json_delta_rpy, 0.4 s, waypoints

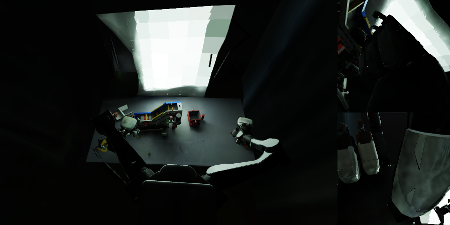R 398 -411 128, 21 27 -94, -85 53 -4, 80, tips 26 124 75, 27 18 83, 27 73 8, 43 70 -3, 56 69 -17. L 358 278 133, 31 -61 -73, 91 -4 42, 33, tips 26 -98 80, 27 -39 82, 22 -72 16, 38 -71 6, 54 -70 -5. Camera -198 31 1221, 54 4 -84, 9 -100 2

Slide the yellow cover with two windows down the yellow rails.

{"right": {"position": {"x": -6.2, "y": -51.0, "z": -12.0}, "rotation": {"roll": -6.1, "pitch": 4.6, "yaw": -1.3}, "grip": 0.95, "thumb": {"thumb_x": -0.2, "thumb_y": 1.3, "thumb_z": -0.1}, "index": {"index_x": -0.5, "index_y": -1.7, "index_z": 0.0}}, "left": {"position": {"x": -8.7, "y": 19.7, "z": -5.9}, "rotation": {"roll": -1.3, "pitch": 3.9, "yaw": 7.1}, "grip": 0.41, "thumb": {"thumb_x": 0.1, "thumb_y": 0.6, "thumb_z": -0.1}, "middle": {"middle_x": 0.0, "middle_y": 0.0, "middle_z": -0.1}, "ring": {"ring_x": -0.1, "ring_y": 0.0, "ring_z": -0.1}}}
